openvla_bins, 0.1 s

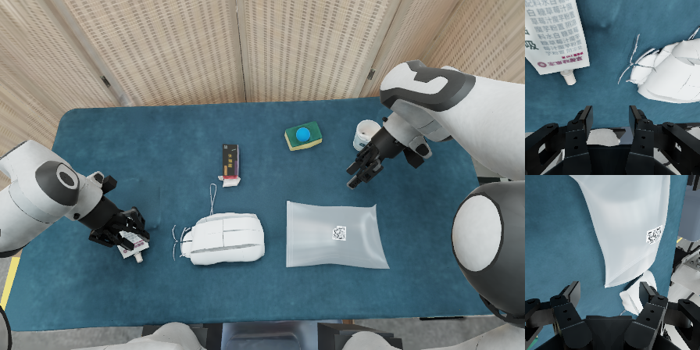R 242 5 798, -53 66 53, -23 49 -84, 68. L -326 168 758, 45 65 61, 87 -48 -12, 42. Camera 872, -2 -40 -92

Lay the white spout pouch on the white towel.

113 124 130 137 118 110 204 122 134 130 119 114 129 125
